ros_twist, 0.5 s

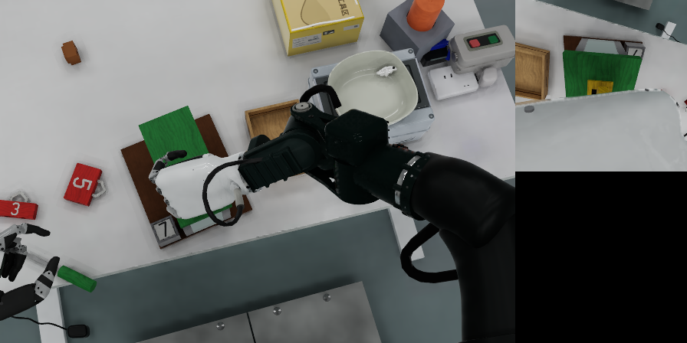R 433 15 193, 17 4 -98, -24 97 0, 31, tips -27 123 159, -32 176 177, -33 125 126, -53 131 115, -72 137 105. L 379 221 241, 20 -95 -24, 89 8 44, 31, tips 29 117 194, 31 184 204, 39 130 153, 60 135 147, 81 139 140. Camera 155 -14 1118, 28 -7 -96, -25 -97 0

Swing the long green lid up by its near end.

right_twist: {linear: {x: -0.059, y: 0.024, z: 0.069}, angular: {x: 0.17, y: 0.29, z: -0.11}}
right_gripper: {position: 0.036}
right_thumb: {thumb_x: 0.000, thumb_y: 0.000, thumb_z: 0.000}
right_index: {index_x: 0.000, index_y: 0.000, index_z: 0.000}
right_middle: {middle_x: 0.000, middle_y: 0.000, middle_z: 0.000}
right_ring: {ring_x: 0.000, ring_y: 0.000, ring_z: 0.000}
right_little: {little_x: 0.000, little_y: 0.000, little_z: 0.000}
left_twist: {linear: {x: 0.000, y: 0.013, z: -0.083}, angular: {x: 0.50, y: 0.04, z: -0.19}}
left_gripper: {position: 0.039}
left_thumb: {thumb_x: 0.000, thumb_y: 0.000, thumb_z: 0.000}
left_index: {index_x: 0.000, index_y: 0.003, index_z: 0.000}
left_middle: {middle_x: 0.000, middle_y: 0.000, middle_z: 0.000}
left_ring: {ring_x: 0.000, ring_y: 0.000, ring_z: 0.000}
left_little: {little_x: 0.000, little_y: 0.000, little_z: 0.000}
